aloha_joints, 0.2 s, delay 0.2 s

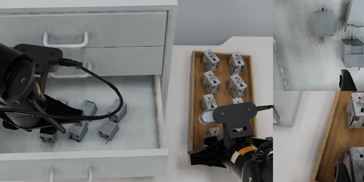R joints 18 121 -45 17 -29 -10, 417 -174 50, 71 13 -69, 19 -98 0, 41. L joints -32 108 -77 6 52 -19, 375 143 172, 25 -3 -97, -17 -99 -1, 32. Camera -1 -3 765, 60 -1 -80, -1 -100 1
[-0.553, 1.893, -1.343, 0.105, 0.902, -0.328, 0.32, 0.321, 2.114, -0.787, 0.304, -0.506, -0.168, 0.41]

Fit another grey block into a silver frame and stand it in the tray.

[-0.553, 1.893, -1.343, 0.105, 0.902, -0.328, 0.33, 0.327, 2.003, -0.734, 0.328, -0.459, -0.206, 0.42]
